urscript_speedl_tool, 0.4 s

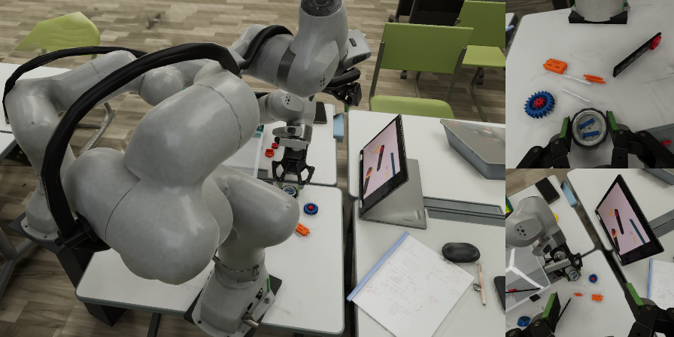R 190 569 831, 22 88 42, 88 1 -48, 87. L 119 945 882, -17 56 -81, -98 0 21, 52. Camera 962, 0 69 72, 100 0 0

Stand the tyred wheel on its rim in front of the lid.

speedl(in_tool([0.000, 0.000, 0.000, 0.00, 0.00, 0.00]), a=5) # right
rq_move(0) # right
speedl(in_tool([0.048, 0.008, -0.023, 0.05, -0.07, -0.27]), a=5) # left
rq_move(225) # left
